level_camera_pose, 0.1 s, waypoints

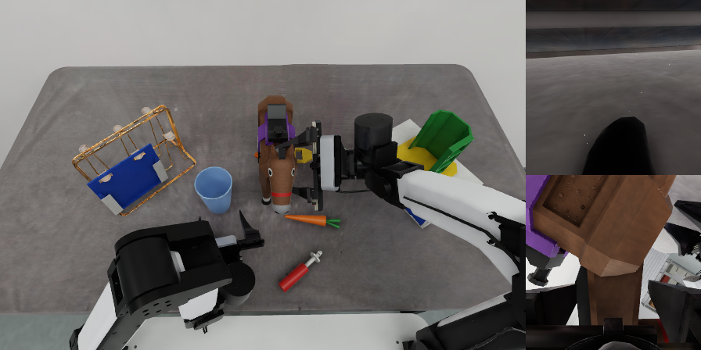R 31 505 327, -97 22 11, 2 51 -86, 73. L -96 650 280, -20 10 98, -98 -5 -19, 88. Camera 695, 0 85 52, 100 0 0
R508626332403522511502551414073 L476662320480510598402495481088

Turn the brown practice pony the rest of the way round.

R508626332403523512502551414021 L476663320480510598402496481089
